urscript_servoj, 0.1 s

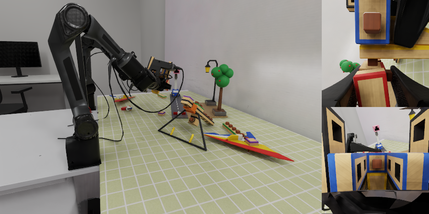R joints 9 82 -33 -65 -55 55, 311 -80 193, 51 84 -19, 80 -55 -24, 31. L joints -35 97 -44 20 -44 45, 347 -30 195, 65 -75 -11, -43 -24 -87, 42. Camera 32 -842 319, 35 89 -28, 93 -36 1
servoj([0.1517, 1.4348, -0.5702, -1.1417, -0.9641, 0.9538]) # right
rq_move(176) # right
servoj([-0.6109, 1.6877, -0.7722, 0.3514, -0.7663, 0.7904]) # left
rq_move(147) # left

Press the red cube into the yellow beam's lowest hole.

servoj([0.1517, 1.4348, -0.5701, -1.1424, -0.9626, 0.9538]) # right
rq_move(255) # right
servoj([-0.5910, 1.6950, -0.7562, 0.3562, -0.7705, 0.7731]) # left
rq_move(255) # left
